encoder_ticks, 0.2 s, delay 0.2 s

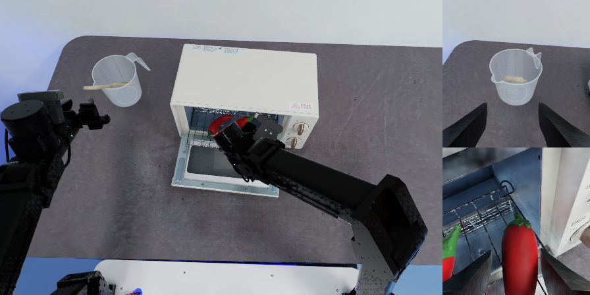R joints 44 112 78 -29 50 67, 404 -95 97, 72 -35 -60, -52 -84 -13, 42. L joints 8 68 52 -8 5 0, 394 343 247, 90 6 -43, 7 -100 1, 47. Camera 38 7 774, 43 3 -90, 3 -100 -1
2549,3327,2932,1715,2622,2812,42,2138,2825,2643,1954,2109,2052,47

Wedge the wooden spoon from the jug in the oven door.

2564,3301,2932,1683,2624,2787,44,2134,2858,2649,1983,2104,2051,48
